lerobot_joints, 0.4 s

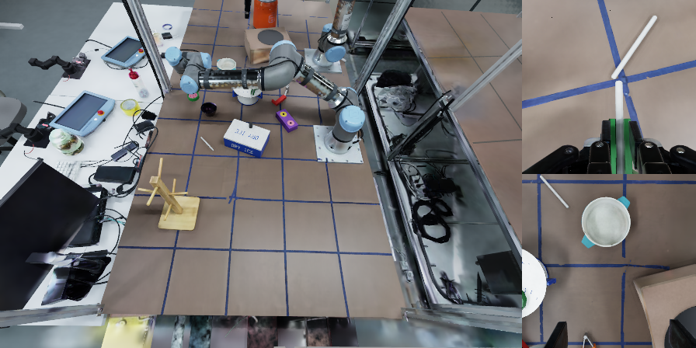R joints 93 -86 82 -91 -90 2, 534 -207 359, 6 2 -100, 2 -100 -1, 88. L joints -95 -150 -37 -86 65 101, 818 61 85, -10 -41 -91, -97 24 -1, 20. Camera 467 1124 1014, -4 -47 -88, -100 -2 5
{"right_j1.pos": 93.4, "right_j2.pos": -86.3, "right_j3.pos": 82.4, "right_j4.pos": -91.4, "right_j5.pos": -90.0, "right_j6.pos": 2.2, "right_grip.pos": 100, "left_j1.pos": -95.3, "left_j2.pos": -150.1, "left_j3.pos": -37.5, "left_j4.pos": -85.9, "left_j5.pos": 65.1, "left_j6.pos": 100.5, "left_grip.pos": 23}

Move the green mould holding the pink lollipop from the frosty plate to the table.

{"right_j1.pos": 93.4, "right_j2.pos": -86.3, "right_j3.pos": 82.4, "right_j4.pos": -91.4, "right_j5.pos": -90.0, "right_j6.pos": 2.2, "right_grip.pos": 100, "left_j1.pos": -95.0, "left_j2.pos": -151.5, "left_j3.pos": -35.6, "left_j4.pos": -86.6, "left_j5.pos": 65.1, "left_j6.pos": 101.1, "left_grip.pos": 0}
